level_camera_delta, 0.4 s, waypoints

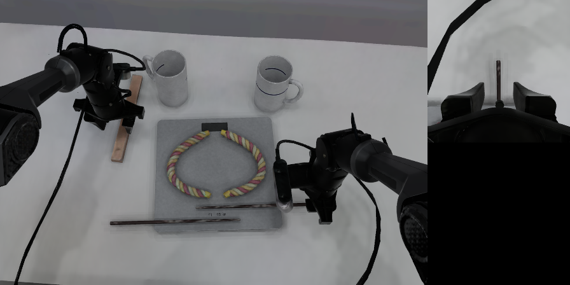R 196 801 276, 1 100 0, 2 0 -100, 40. L -215 816 449, 0 100 -1, -99 0 13, 54. Camera 869, 0 90 45, 100 0 0

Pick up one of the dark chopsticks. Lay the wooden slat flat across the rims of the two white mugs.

R498501503500499500499 L503500503501499500499
